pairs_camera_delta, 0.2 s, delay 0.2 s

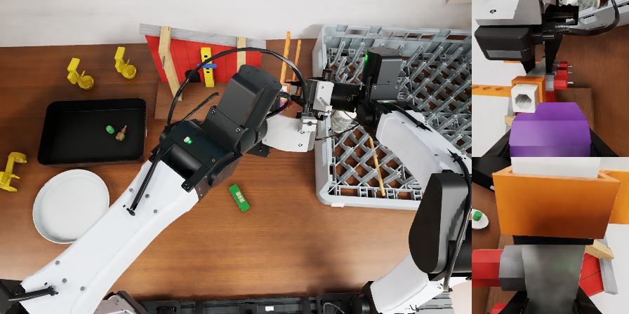R 114 -147 693, -91 -21 36, 10 -95 -29, 24. L 63 -81 576, 43 -34 84, -5 91 40, 41. Camera 792, 0 -36 -93

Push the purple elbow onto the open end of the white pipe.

R: position x=+0 y=+0 z=+0 rotation rx=+0.0 ry=+0.0 rz=+0.0 grip=-12 | L: position x=+10 y=-21 z=-15 rotation rx=+4.8 ry=+1.0 rz=+0.8 grip=-12
